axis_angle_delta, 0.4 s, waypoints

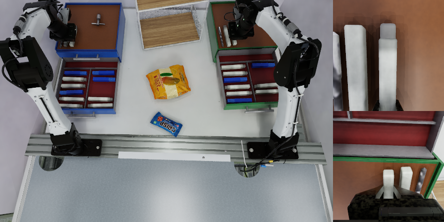R 493 -266 123, 31 3 -95, -10 99 0, 16. L 474 469 123, 31 0 -95, 0 -100 0, 15. Camera -162 28 898, 35 1 -94, 1 -100 0

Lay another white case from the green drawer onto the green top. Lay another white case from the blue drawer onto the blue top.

right position: -0.1 0.0 -0.2; rotation: 0.05 0.76 0.65 0.4; gripper: 0.0
left position: 0.0 0.0 0.1; rotation: 0.85 -0.21 -0.49 0.4; gripper: 0.0
